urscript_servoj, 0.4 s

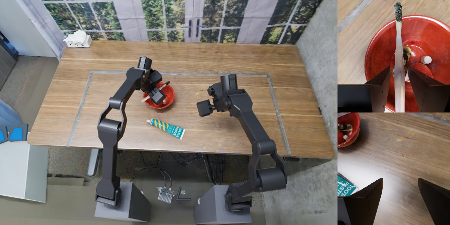R joints 9 90 71 -40 -6 -9, 388 -172 152, 49 18 -85, 34 -94 -1, 52. L joints -12 130 109 -48 10 34, 508 108 70, 32 -25 -91, -74 -67 -7, 27. Camera -96 2 934, 49 3 -87, 3 -100 -1
servoj([0.1539, 1.5737, 1.2473, -0.7009, -0.1055, -0.1626]) # right
rq_move(101) # right
servoj([-0.2155, 2.2621, 1.9104, -0.8379, 0.1823, 0.5932]) # left
rq_move(175) # left

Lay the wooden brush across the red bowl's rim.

rq_move(98) # right
servoj([-0.2102, 2.1878, 1.9649, -0.9614, 0.1866, 0.5988]) # left
rq_move(173) # left
